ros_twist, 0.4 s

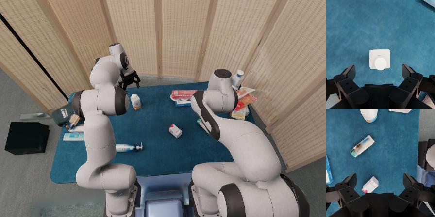R 325 -244 302, -3 -1 -100, -100 -2 3, 85. L 609 215 175, -30 -20 -93, -57 82 0, 85. Camera -187 -6 1192, 53 1 -84, 0 -100 -1

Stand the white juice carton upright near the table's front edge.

right_twist: {linear: {x: 0.000, y: 0.000, z: 0.000}, angular: {x: 0.00, y: 0.00, z: 0.00}}
right_gripper: {position: 0.085}
left_twist: {linear: {x: -0.028, y: -0.013, z: -0.087}, angular: {x: 0.00, y: 0.00, z: 0.00}}
left_gripper: {position: 0.085}
